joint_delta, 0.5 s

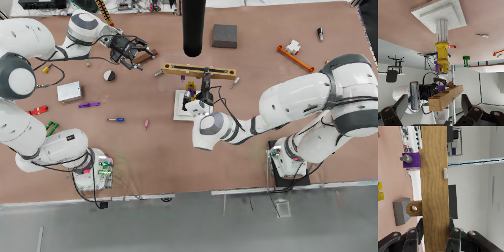R joints 44 5 40 -136 -89 88 55, 315 -91 336, 99 -13 -7, 6 -6 100, 39. L joints 20 13 -37 -121 -60 97 -48, 399 169 319, -49 -81 -32, 86 -51 -1, 84. Camera -177 11 1164, 29 -1 -96, -6 -100 0

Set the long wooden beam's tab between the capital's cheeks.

R555637501569452376506461 L500500500500500500500501
